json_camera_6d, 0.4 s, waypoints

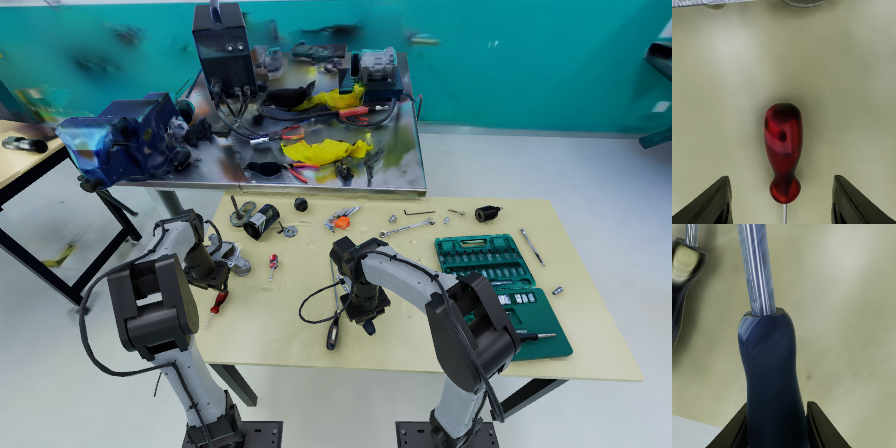R 71 235 789, 5 70 71, 93 -30 23, 26. L -328 171 863, 3 65 76, 97 16 -18, 51. Camera 809, -3 -68 -74
{"right": {"position": [0.071, 0.235, 0.789], "rotation": [-0.375, -0.650, 0.662, 0.926, -0.301, 0.229], "gripper": 0.026}, "left": {"position": [-0.328, 0.171, 0.863], "rotation": [0.242, -0.739, 0.629, 0.970, 0.161, -0.184], "gripper": 0.051}}

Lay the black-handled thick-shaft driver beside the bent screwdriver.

{"right": {"position": [0.051, 0.264, 0.803], "rotation": [-0.007, -0.730, 0.683, 1.000, -0.024, -0.016], "gripper": 0.000}, "left": {"position": [-0.328, 0.183, 0.878], "rotation": [0.242, -0.740, 0.628, 0.970, 0.161, -0.183], "gripper": 0.052}}
